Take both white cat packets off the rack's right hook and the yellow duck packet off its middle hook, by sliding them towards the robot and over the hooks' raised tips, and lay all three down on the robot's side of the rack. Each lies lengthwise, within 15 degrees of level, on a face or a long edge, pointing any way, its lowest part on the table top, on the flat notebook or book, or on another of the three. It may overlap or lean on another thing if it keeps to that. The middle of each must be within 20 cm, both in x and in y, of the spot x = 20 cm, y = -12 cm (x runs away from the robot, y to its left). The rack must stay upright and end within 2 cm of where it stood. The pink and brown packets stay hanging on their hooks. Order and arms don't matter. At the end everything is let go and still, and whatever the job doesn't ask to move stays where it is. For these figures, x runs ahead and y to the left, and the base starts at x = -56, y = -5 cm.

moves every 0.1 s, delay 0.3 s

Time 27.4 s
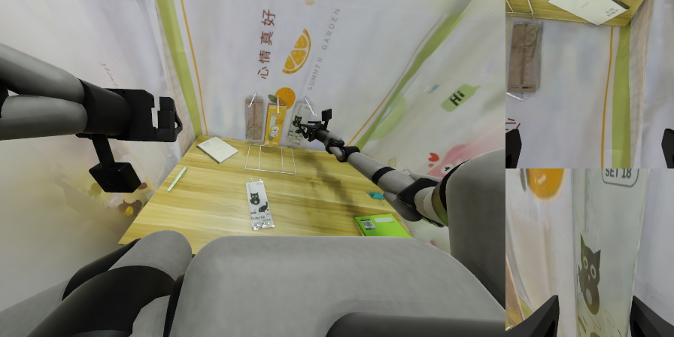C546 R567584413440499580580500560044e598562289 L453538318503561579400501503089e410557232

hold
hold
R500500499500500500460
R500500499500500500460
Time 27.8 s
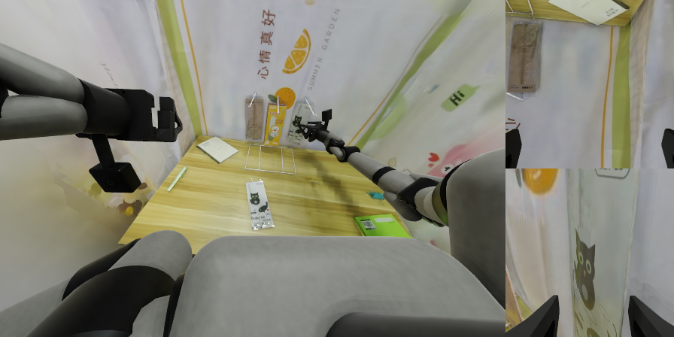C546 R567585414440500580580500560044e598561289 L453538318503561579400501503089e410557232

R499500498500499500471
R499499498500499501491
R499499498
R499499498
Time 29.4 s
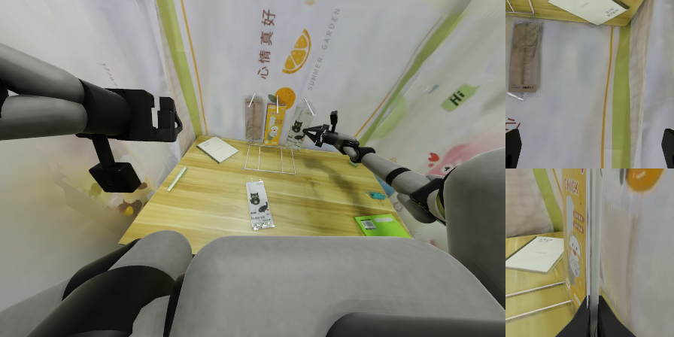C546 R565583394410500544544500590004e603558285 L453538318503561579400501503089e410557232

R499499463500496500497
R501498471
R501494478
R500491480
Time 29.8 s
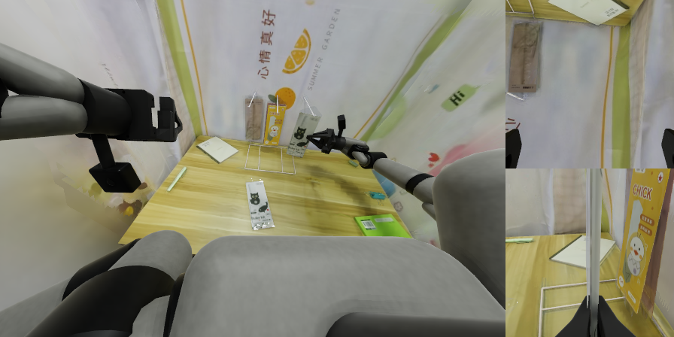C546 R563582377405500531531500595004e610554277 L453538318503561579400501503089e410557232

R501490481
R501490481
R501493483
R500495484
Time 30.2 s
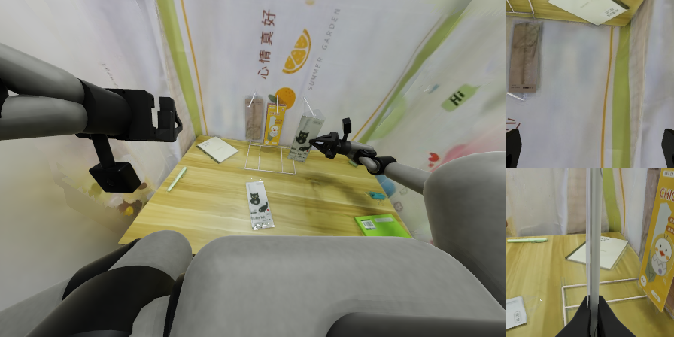C546 R562579369405501531531500595004e615548270 L453538318503561579400501503089e410557232

R500497491
R501499497
hold
hold
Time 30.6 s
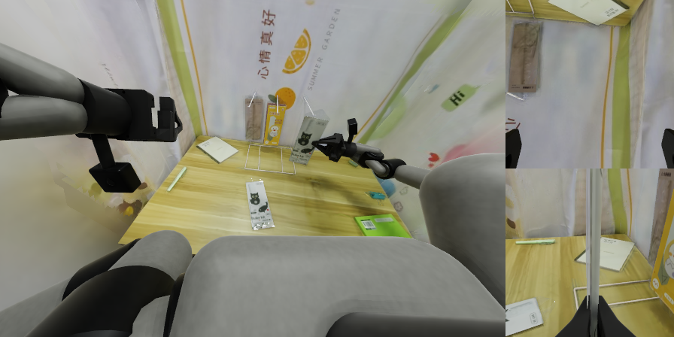C546 R562577363405501531531500595004e617543266 L453538318503561579400501503089e410557232

R500498501
R500498501
hold
hold
hold
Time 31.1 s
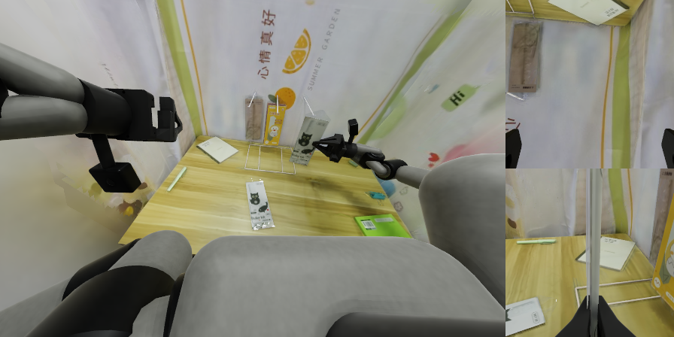C546 R562577363405501532532500595004e618542265 L453538318503561579400501503089e410557232

hold
R499500493497500500497
R498501486493500499497
R494504473484501496497
R492505464476502494497
R488503462473501492497
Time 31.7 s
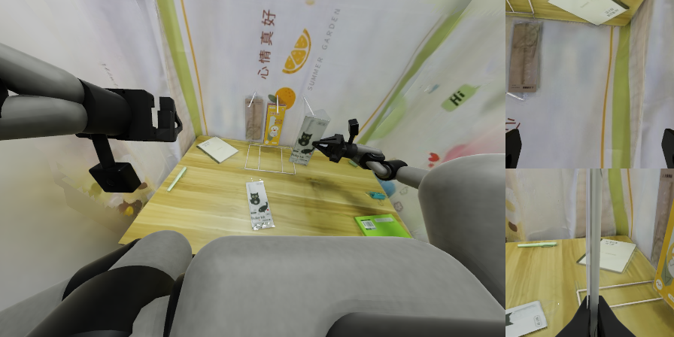C546 R561577360405501532532504595004e618538263 L453538318503561579400501503089e410557232

R488505467471501491497
R484510472470501492497
R482516474469501493497
R481522478469501493497
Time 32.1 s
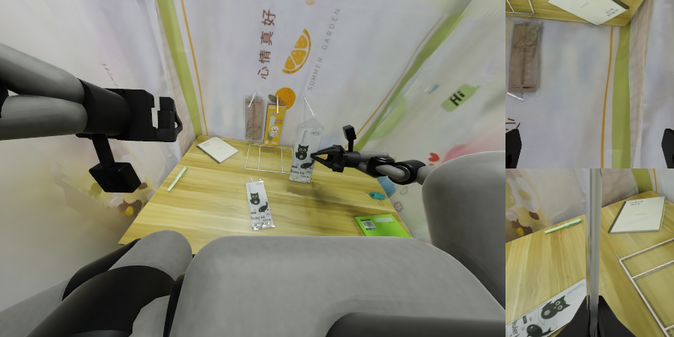C546 R555581345407522529535538586004e619525257 L453538318503561579400501503089e410557232

R480524481469501494497
R478528484470500494497
R479531488470500494497
R483536493471501494497
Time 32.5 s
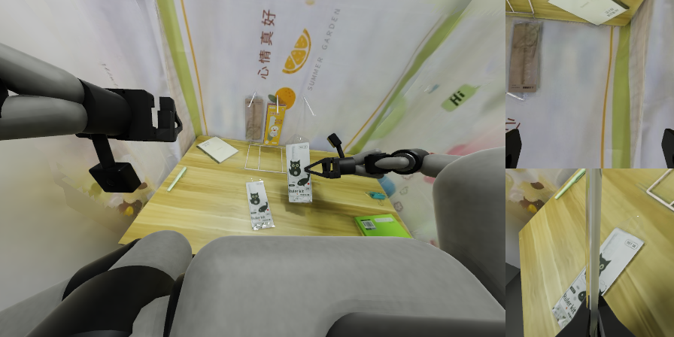C546 R548592334410541516543569558004e618524258 L453538318503561579400501503089e410557232

R483538493471501495497
R487535496476500496497
R490531497480500497497
R494521499489500498497
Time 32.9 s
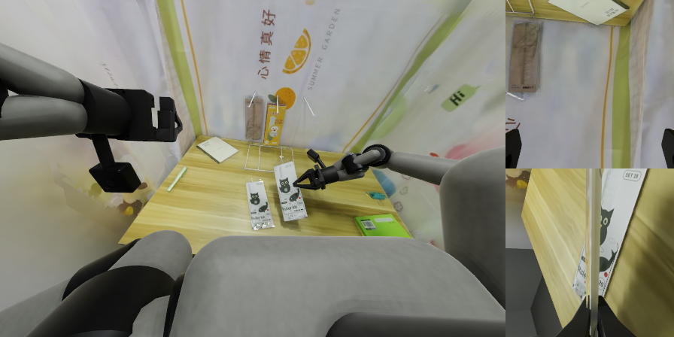C546 R542604330414551500549582528004e616535267 L453538318503561579400501503089e410557232

R497514499496499499497
R500506499
R503504500
R503502499
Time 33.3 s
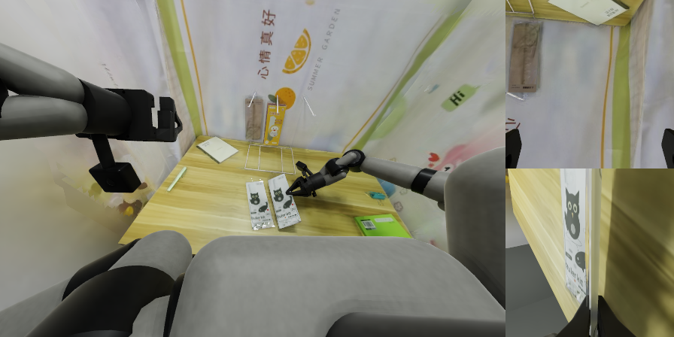C546 R537615329416552488552585509004e612546276 L453538318503561579400501503089e410557232

R503502499
R503502499
R503502500
R502501500
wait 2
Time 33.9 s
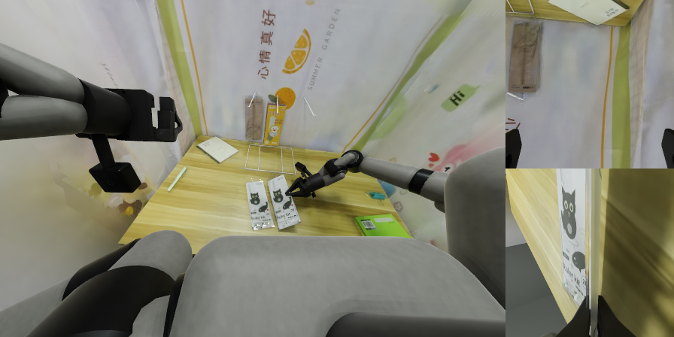C546 R539617329416553487553585508004e611547276 L453538318503561579400501503089e410557232

hold
R504499501500500500538
R509499501500500500538
R521499504500501500528
R530499507500501500508
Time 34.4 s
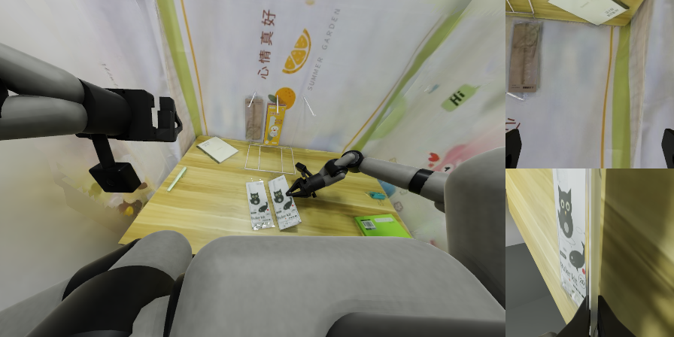C546 R539617329416553487553585508012e611547276 L453538318503561579400501503089e410557232

R530496524510504499500
R523490540519506500500
R511483553527507501500
R504481558531508501500
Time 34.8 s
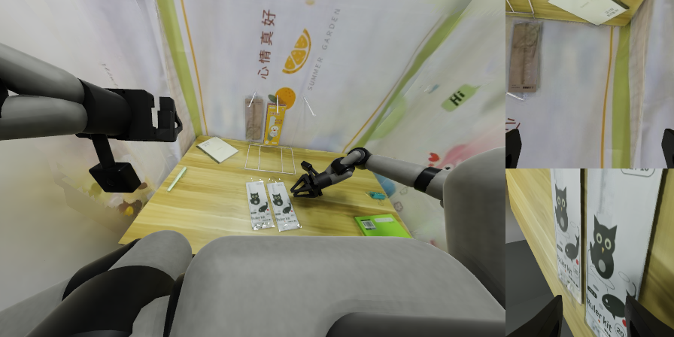C546 R548616333416554491553584511040e612546275 L453538318503561579400501503089e410557232

R500482556531507502500
R501485555531506502500
R500485553531504502500
R498486551531502503500
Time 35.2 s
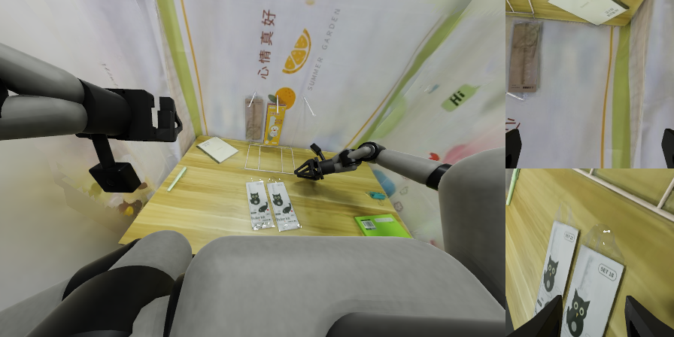C546 R552608357417550523555573539040e613546274 L453538318503561579400501503089e410557232

R500488548531499503500
R499489545532497503500
R497490542532495503500
R496490540531494503500
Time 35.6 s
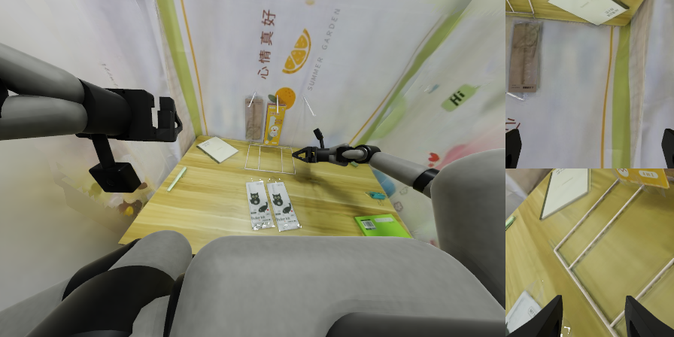C546 R553602379417532545555549567040e610554277 L453538318503561579400501503089e410557232

R495491535527494503500
R494491530524494502500
R493491521517496502500
R492488515512497502500
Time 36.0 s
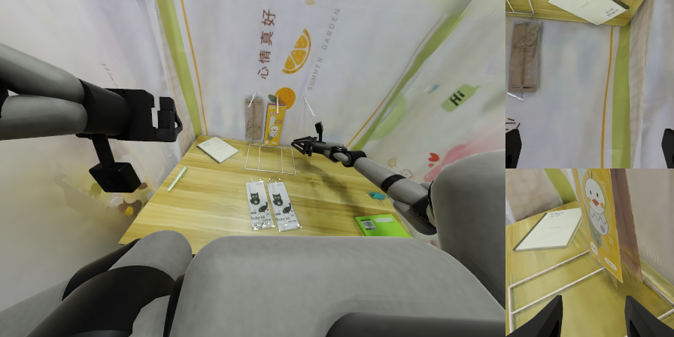C546 R555598396413510548549516586040e599565285 L453538318503561579400501503089e410557232

R494491508507498501500
R498494504
R500495501
R501497500
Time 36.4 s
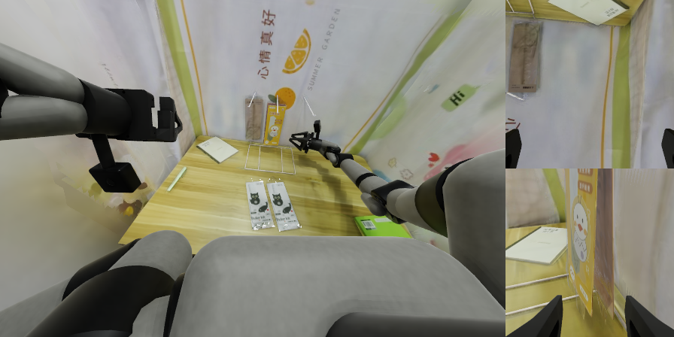C546 R553596403411500545545501589040e588569294 L453538318503561579400501503089e410557232

R500497500
R501497501
R501497501
hold
hold
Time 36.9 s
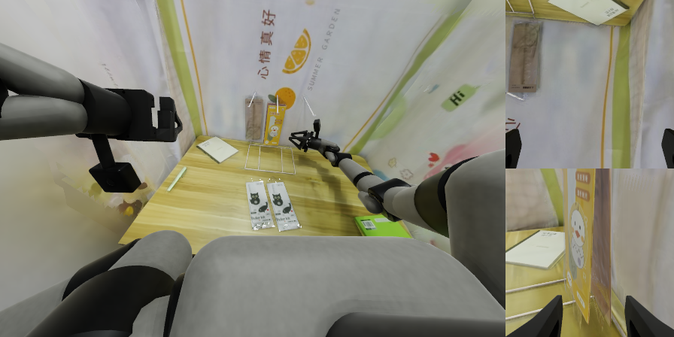C546 R553596403411499545545501589040e587569295 L453538318503561579400501503089e410557232

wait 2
R495500502500498500500
R490500505500495500500
R475498510500493500500
R460495513500491501500
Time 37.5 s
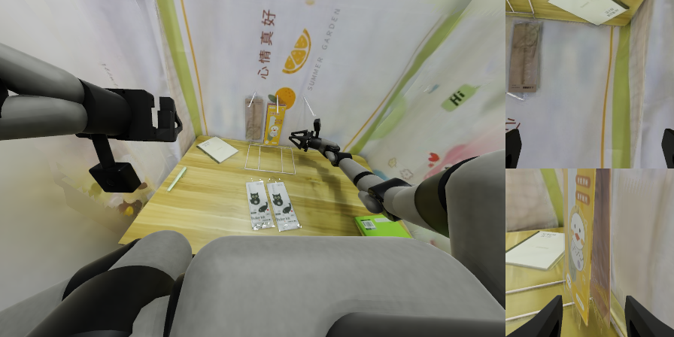C546 R553596403410500544544500590040e585568297 L453538318503561579400501503089e410557232

R452493509501493502500
R456498505500497502500e478507504 L500502500e501501498
R477506502e488508498 Le502498496
R494502503e491508497
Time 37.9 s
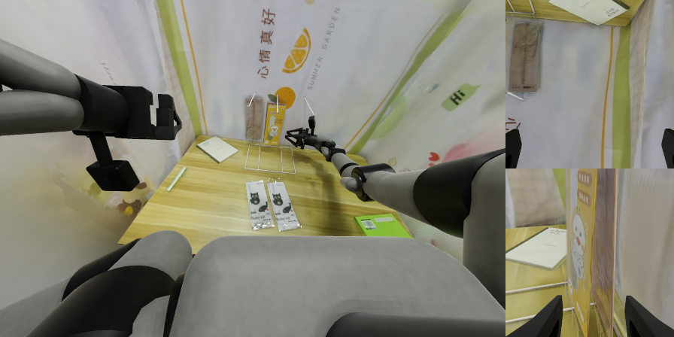C546 R541593407406500534534499594040e575564304 L453537318503561579400502503089e410557233

R500499503e491506497
R500502501e490505498 L501497500
R501503501e489505499 L500498500
R501502501e489505499
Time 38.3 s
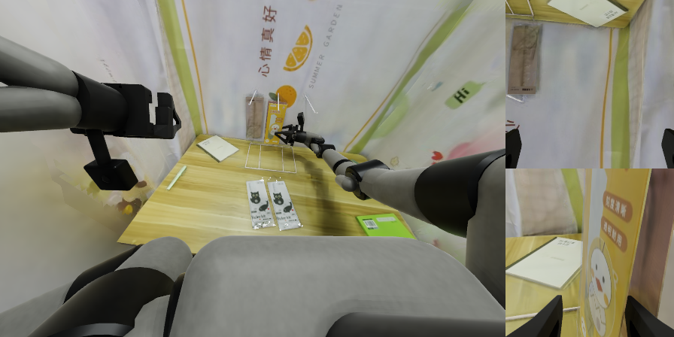C546 R533593409405500532532499595040e575564308 L455537318501561579400501500089e414556231

R500502501e489505499
R502502502e489506499
R501502501e488505499
R499503499e489505499
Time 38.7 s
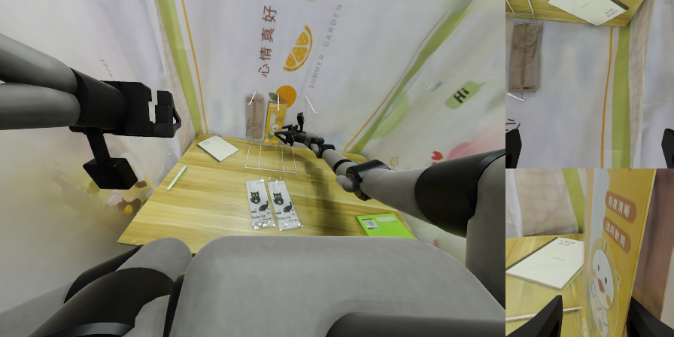C546 R533593409405500532532500595040e575564308 L455537318501561579400501500089e414555231

R499503499e489505499
Re488505499
Re488505499
Re488505499
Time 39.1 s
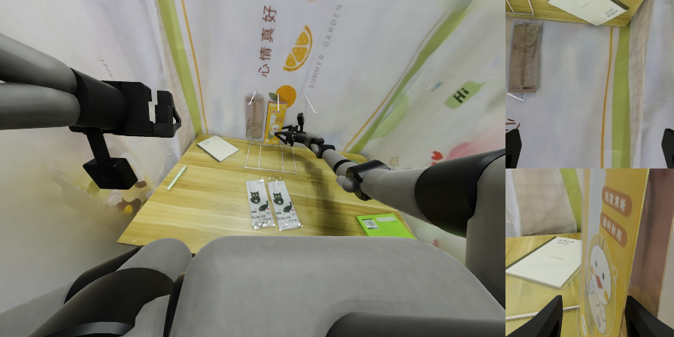C546 R533594409405501532532501595040e575564308 L455536318501561579400501500089e414555231

Re488505499
R500501500500500500460
R500501501500500500460
R500501501500500500475
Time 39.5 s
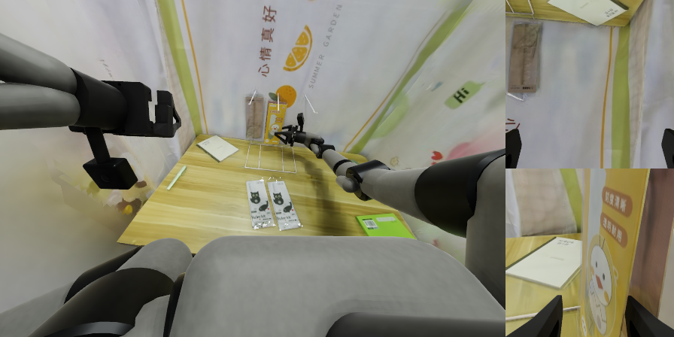C546 R533593409405500532532500595040e575564308 L455536318501561579400501500089e414555231

R499502500500499500495
hold
R499502499
R500500496
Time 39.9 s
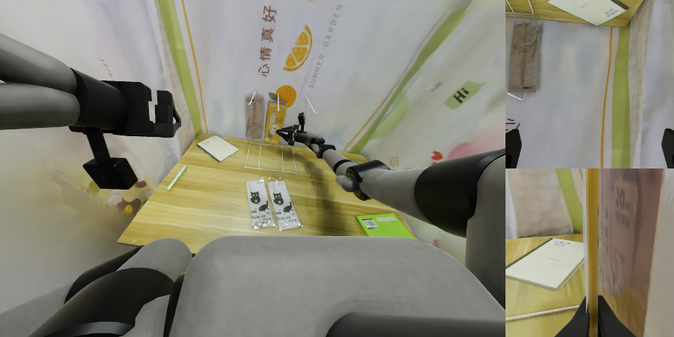C546 R534593410406499534534500594004e575564308 L455536318501561579400501500089e414555231

R500500492
R503497486501498500497
R505496479501495499497
R504498471500493500497
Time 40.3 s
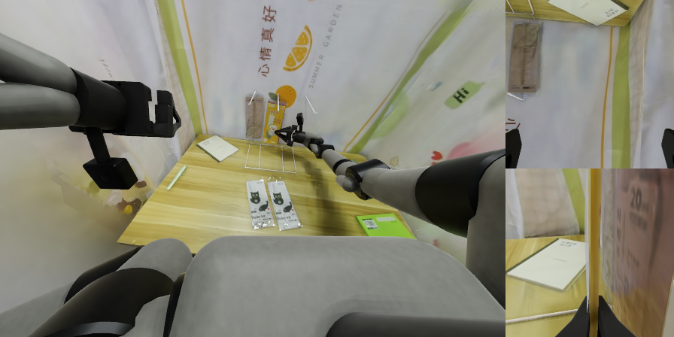C546 R531593407405500531531501595004e578564306 L455536318501561579400501500089e414555231

R502499465500492500497
R502500463500493500497
R502500464500494500497
R502497473500496500497
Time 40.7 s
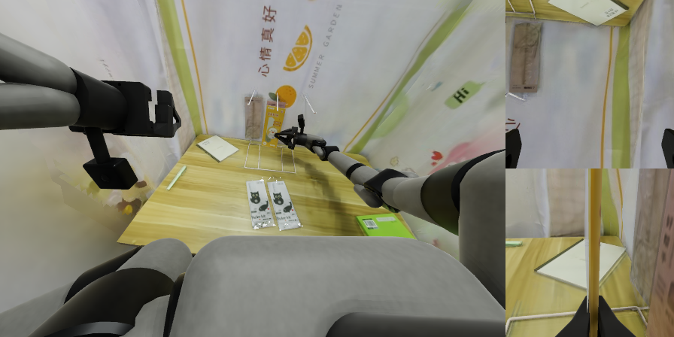C546 R530591397402500521521500598004e588565300 L455536318501561579400501500089e414555231

R502496480
R502492484
R501490484502500500497
R502490485
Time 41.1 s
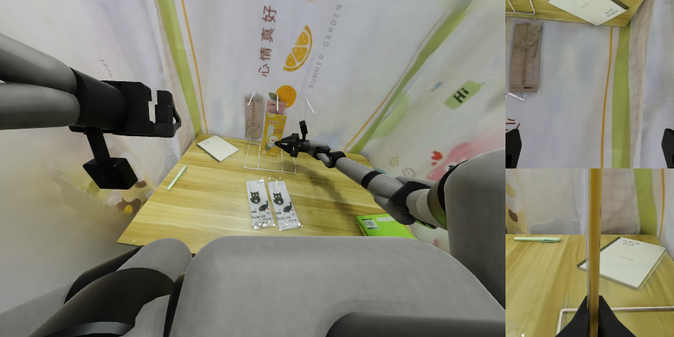C546 R529592382401500512512501599004e598565292 L455536318501561579400501500089e414555231

R501489485
R501491487
R501492489
R502494496
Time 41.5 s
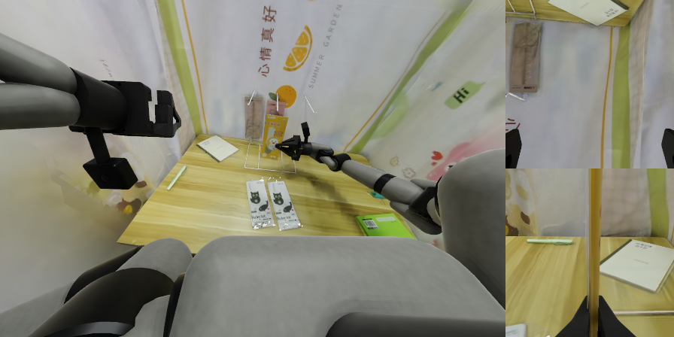C546 R529589373401500511511501599004e605562287 L455536318501561579400501500089e414555231

R501495502
R501496505
R501495505
R502496504
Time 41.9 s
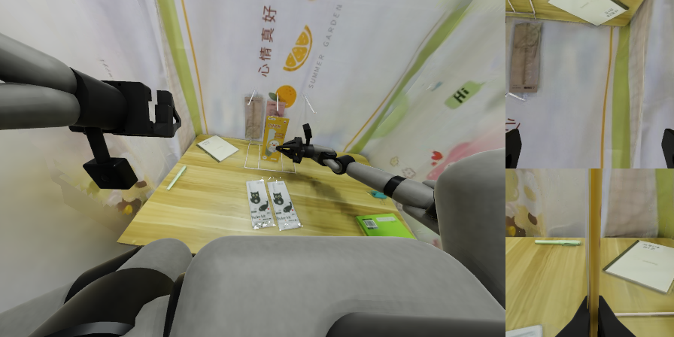C546 R529588369401501511511501599004e608560284 L455536318501561579400501500089e414555231

R502496504
R501498503
R501498503
R500499502
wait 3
